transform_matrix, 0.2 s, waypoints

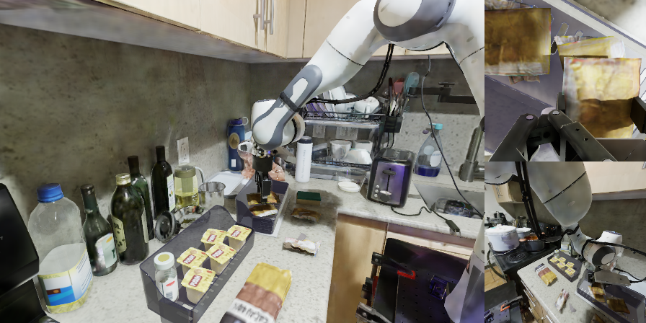R 597 -165 78, 1 -1 -100, -66 75 -2, 65. Camera 200 578 487, 52 -80 -31, -84 -55 1
matrix: -0.747 -0.665 0.009 0.597 -0.665 0.747 -0.014 -0.165 0.003 -0.016 -1.000 0.078; gripper: 0.065

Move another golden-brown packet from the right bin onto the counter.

matrix: -0.845 -0.535 0.018 0.542 -0.535 0.845 -0.005 -0.171 -0.012 -0.014 -1.000 0.117; gripper: 0.025
